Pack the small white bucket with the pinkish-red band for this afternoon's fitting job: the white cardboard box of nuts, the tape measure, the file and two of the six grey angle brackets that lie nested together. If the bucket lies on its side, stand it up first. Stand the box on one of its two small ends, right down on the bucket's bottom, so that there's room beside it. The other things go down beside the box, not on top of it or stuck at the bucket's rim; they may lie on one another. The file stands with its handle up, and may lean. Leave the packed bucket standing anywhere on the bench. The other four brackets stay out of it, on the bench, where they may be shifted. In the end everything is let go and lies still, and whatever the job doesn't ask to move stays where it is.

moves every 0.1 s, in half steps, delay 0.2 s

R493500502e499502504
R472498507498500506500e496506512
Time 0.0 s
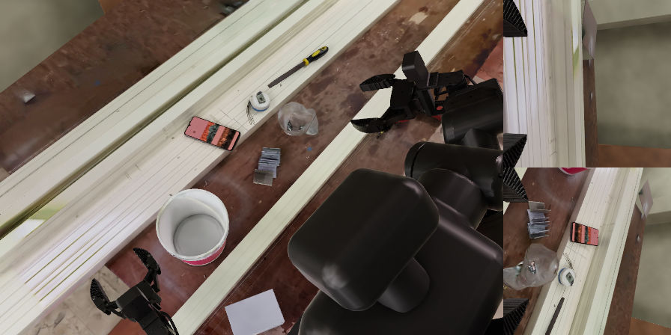C563 R565713399422558525530499595105e630694303 L417745308437524574576501565105e517707203

R442494512498498513500e491512526
R414494516496496519500e485516541
R389494516492496521500e480520555
R370492511489494522500e474522565
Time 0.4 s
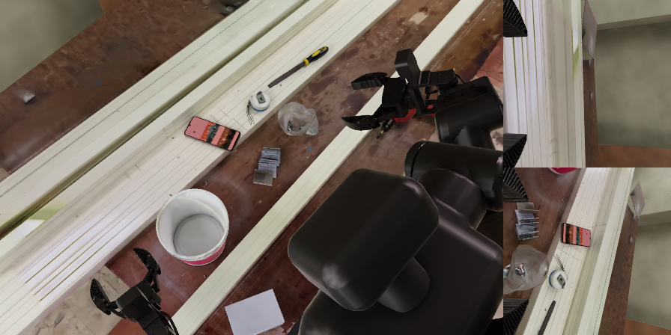C563 R557712401419553524530502595105e629695306 L417745308437524574576501565105e517707203

R353492501486492522500e470520575
R347496489483490517500e467516582
R343506474480488510500e462512589
R348512460480486503500e459506594
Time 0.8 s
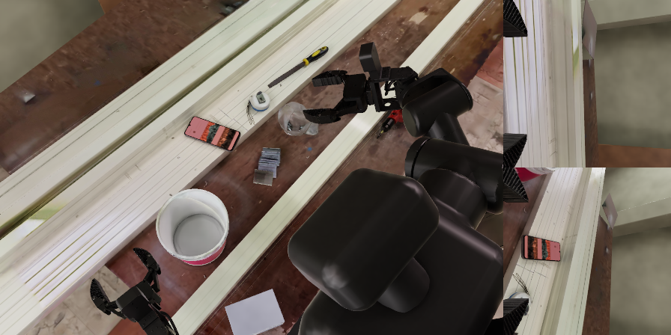C563 R530711403411542518526515595105e624699320 L417745308437524574576501565105e517707203

R360526444480484493500e457498595
R378538433485482484500e457490595
R403552426489482475500e457482592
R433566426492482467500e459474589
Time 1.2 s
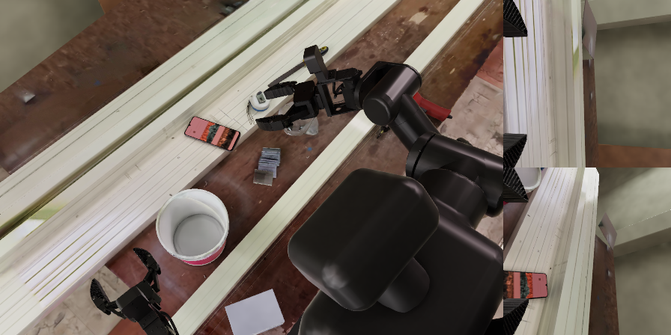C563 R501715394410544504519529594105e616699338 L417745308437524574576501565105e517707203

R464574434498482462500e463466584
R496582448505484456500e468460578
R526584462510486453500e472458572
R548578478513488452500e476456564
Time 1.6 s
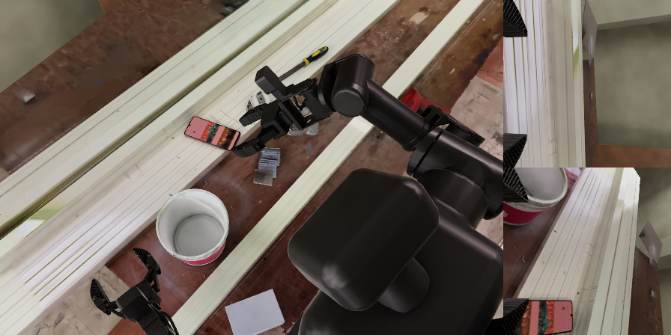C563 R490730381425565493515529595105e609694355 L417745308437524574576501565105e517707203

R566570494514490453500e481454556
R575560510516490457500e487456548
R577548520516492462500e492460538
R575534523514494468500e495466531
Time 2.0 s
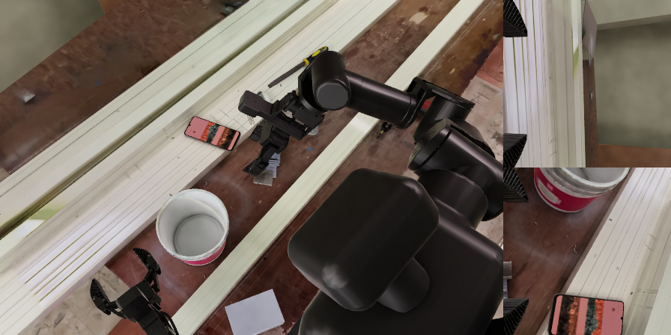C563 R501745377451587495516515598105e605685368 L417745308437524574576501565105e517707203

R565524523512496474500e498472523
R549516518510496480500e498478516
R529510511505498489500e497486510
R511502505e499494504
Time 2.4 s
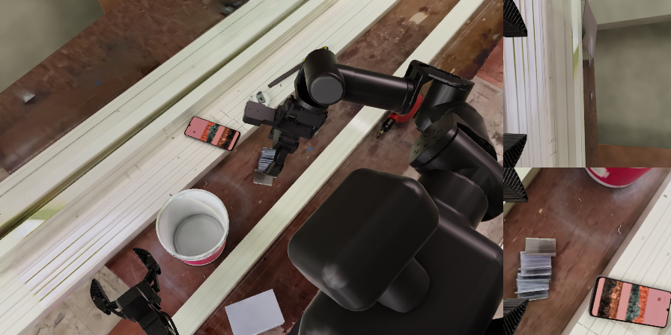C563 R515752381471596502514502599105e604678373 L417745308437524574576501565105e517707203

hold
hold
hold
hold
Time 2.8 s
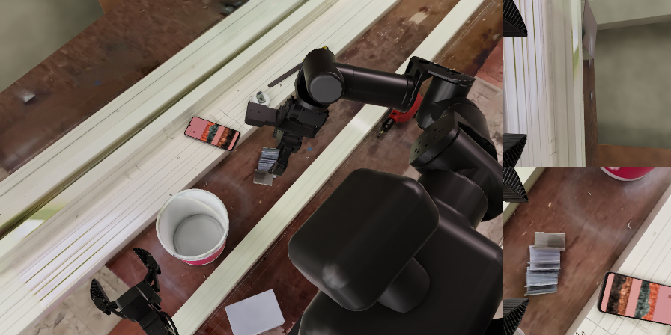C563 R517753382474597503513500599105e604677374 L417745308437524574576501565105e517707203

R499512502500500500488
R496524502500500500488
R496532499501500498479
R494530498498500499484e495482514
R493528500498500499479e495476516
R500530510501500498486
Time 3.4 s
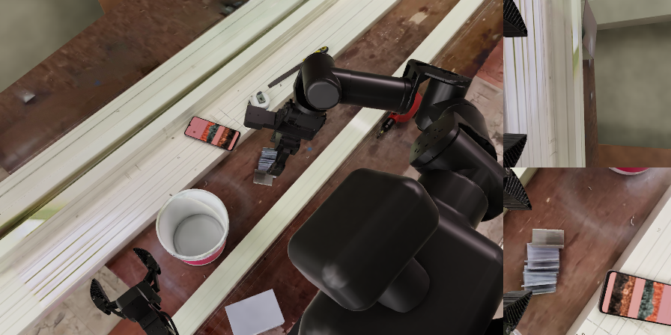C563 R516757382474597504513500599089e603677374 L417745308437524574576501565105e517707203

R496530502500498500480
R496530502500500500486
R493528500500500500479
R496528499500500500485
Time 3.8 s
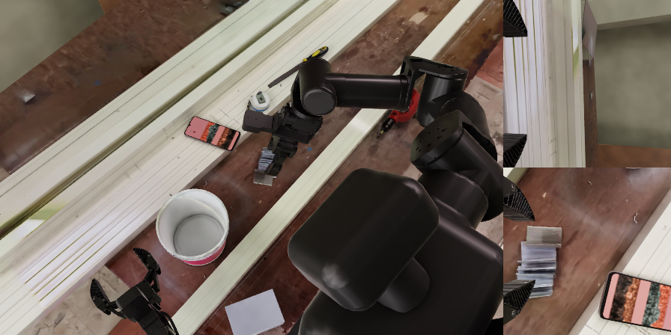C563 R516763384475597504513500599067e602675376 L417745308437524574576501565105e517707203

R497518498500500500490e494494505
R497516498500500500485e492492507
R496518505500500500488
R498520503500500500491
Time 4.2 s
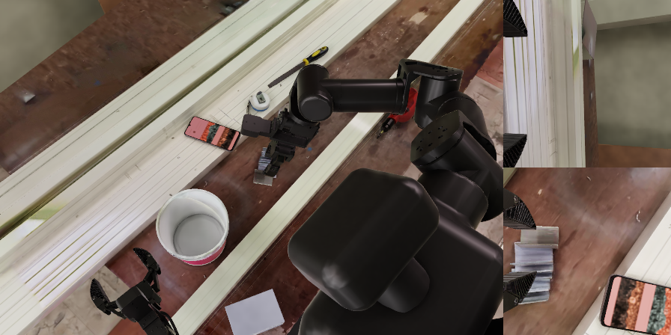C563 R514768383474597504514500599049e601676376 L417745308437524574576501565105e517707203

R494518501
R494516498
R494512498
R496512499
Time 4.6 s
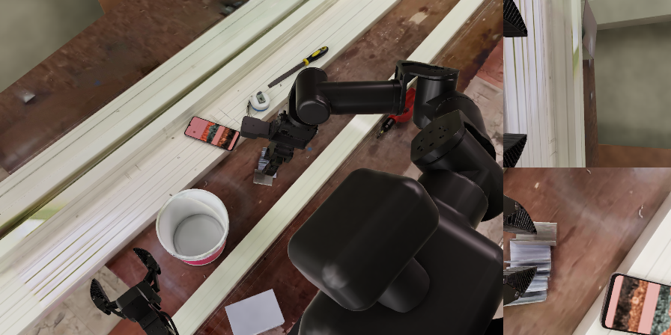C563 R514771384474597504514500599038e600677376 L417745308437524574576501565105e517707203

R496512499
R500510497
R503512492
R505512489
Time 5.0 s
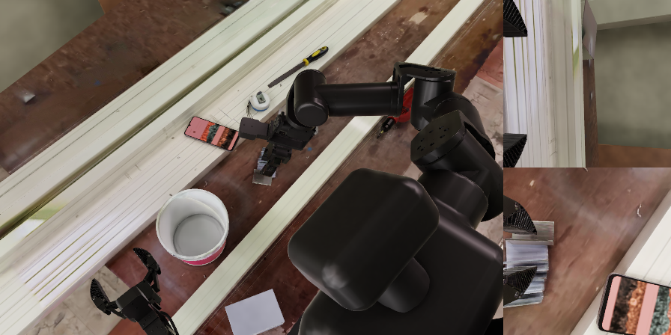C563 R513772385474596504514500599038e599677375 L417745308437524574576501565105e517707203

R505514486
R506514485
R507516483
R502508491
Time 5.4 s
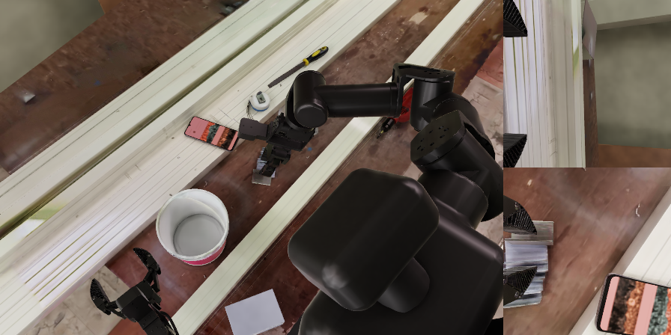C563 R512773384474596504514499599038e599678375 L417745308437524574576501565105e517707203

R499508492
R500508493
R499508494
R499510494
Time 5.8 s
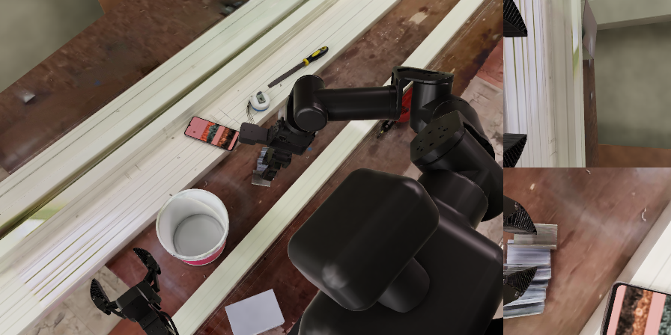C563 R513775382474597504514500599038e599679375 L417745308437524574576501565105e517707203

R500510493
R500510493
R501508496
R501504496500498500462
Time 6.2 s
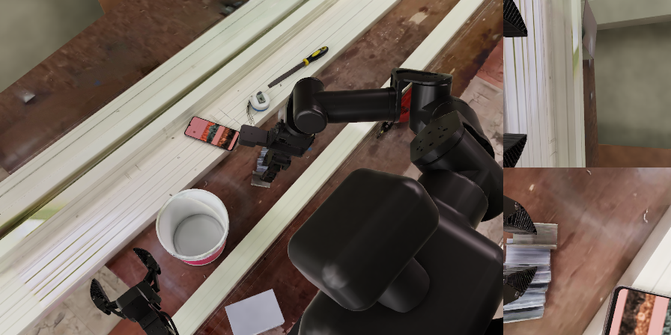C563 R513776381474597504514500599038e598679374 L417745308437524574576501565105e517707203

R500502497500498500462
R500500497500500500473
R498500499500500500493
hold
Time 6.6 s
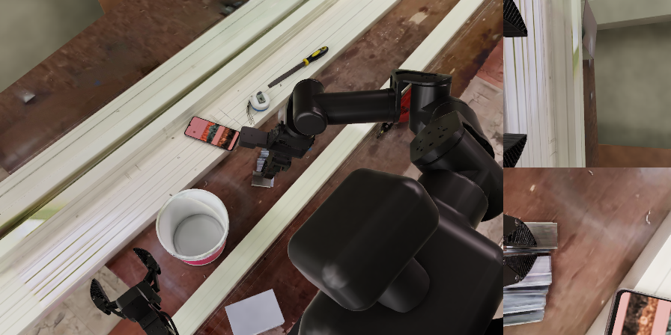C563 R513777381474597504513500599005e598680374 L417745308437524574576501565105e517707203

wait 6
R498474499
R496450495
R479422487500498500498
R472412477
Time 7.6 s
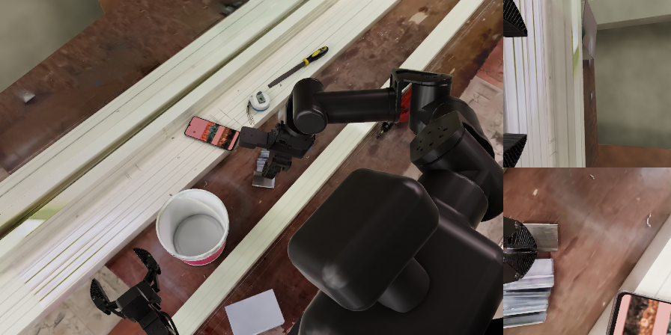C563 R513775380475597503513500599003e598679374 L417745308437524574576501565105e517707203

R453406463497496500498
R449410455497496498498e441488516
R442412450497496498498e433474523
R449416455498494496498
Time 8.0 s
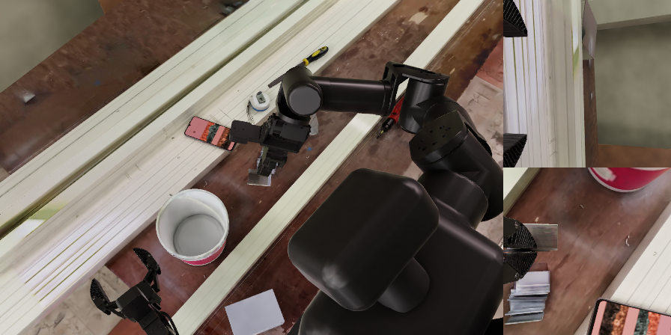C563 R508758372478598501511502599003e592678376 L417745308437524574576501565105e517707203

R448418449498494496498
R448418452498494496498
R451420452498494496498e435436527
R451422455500496497498e437426526
